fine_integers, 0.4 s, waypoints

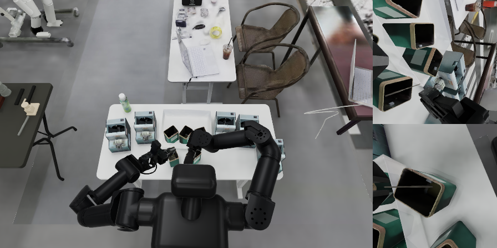R 420 -26 184, 27 -8 -96, 30 95 0, 11. L 395 114 171, 56 -70 -44, -72 -68 16, 0. Camera -109 6 1426, 48 3 -88, 4 -100 -1
42044,-2638,18396,4358,28247,-580,1115,39452,11429,17080,21460,-7953,12192,0

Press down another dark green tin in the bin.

42015,-2611,18396,4371,28260,-572,1202,39489,3621,17114,20170,-11332,12296,0
